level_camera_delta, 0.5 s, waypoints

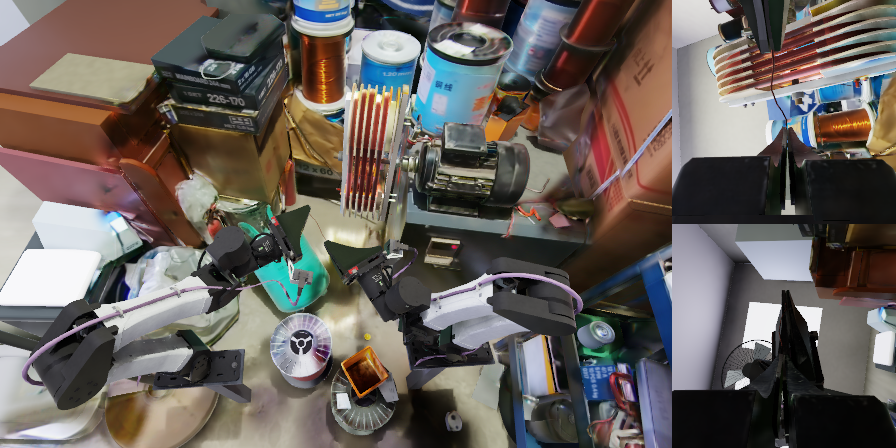R -10 645 374, -53 -25 81, -23 96 14, 1. L -68 624 447, 86 -3 51, -13 95 27, 1. Camera 1396, 0 83 55, 100 0 0

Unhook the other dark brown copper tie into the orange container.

R502522496500498491499 L478483515503490496499
